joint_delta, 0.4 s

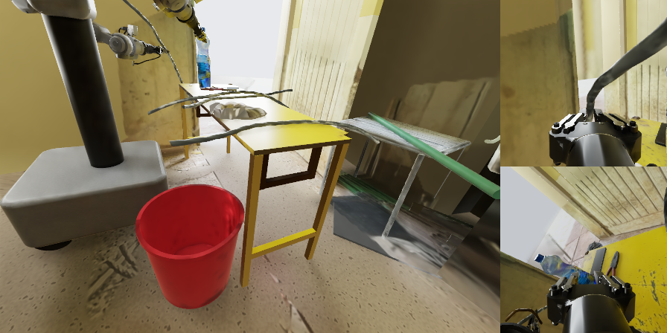R joints -15 38 -50 116 110 2 17, 465 60 250, 55 74 -38, 30 -60 -74, 31. L joints 98 -62 -17 -111 -16 -19 -61, 346 437 181, 77 64 -5, 63 -77 -4, 13. Camera 176 -1029 199, 42 78 -47, 90 -43 7

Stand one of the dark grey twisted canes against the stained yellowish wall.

R464476498500472527487499 L505514467506391524522487
